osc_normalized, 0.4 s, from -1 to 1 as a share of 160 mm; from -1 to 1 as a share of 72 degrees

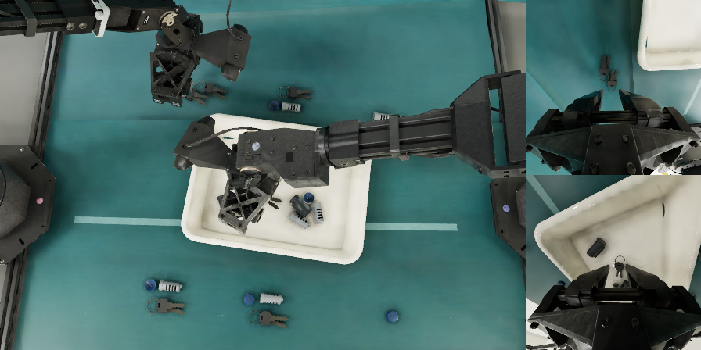R 21 21 25, 0 0 -100, 89 -46 0, 34. L 220 153 48, -1 1 -100, -98 18 1, 34. Camera -179 -3 797, 29 2 -96, 2 -100 -2

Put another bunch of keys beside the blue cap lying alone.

[0.000, 0.003, -0.009, 0.000, 0.000, 0.000, -0.16, 0.001, -0.002, -0.144, -0.003, -0.002, 0.001, -0.15]
